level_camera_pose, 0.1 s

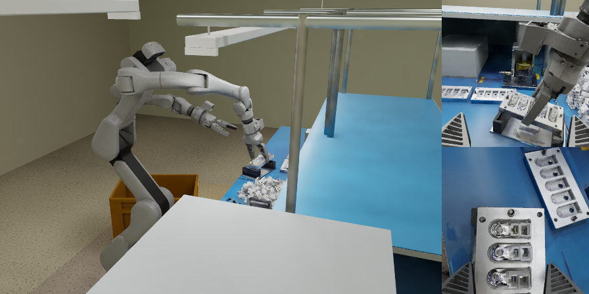R 208 769 1925, 30 93 20, 77 -12 -62, 83. L 57 649 2027, 87 36 -33, -34 -2 -94, 119. Camera 848, 0 34 94, 100 0 0
R552692731530593520577488438083 L514662757587536467466498406119

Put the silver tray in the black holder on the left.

R553692732530593520577488437062
